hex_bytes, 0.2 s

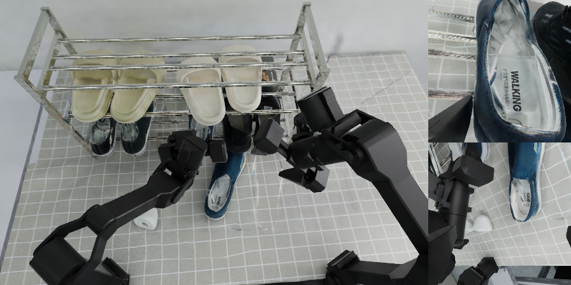R 122 580 255, -53 83 19, 75 56 -36, 86. L -49 742 398, 16 51 84, 97 -22 -5, 63. Camera 864, 0 88 47, 100 0 0

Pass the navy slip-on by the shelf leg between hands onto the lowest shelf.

8008008008008008000007F9803800800800800000
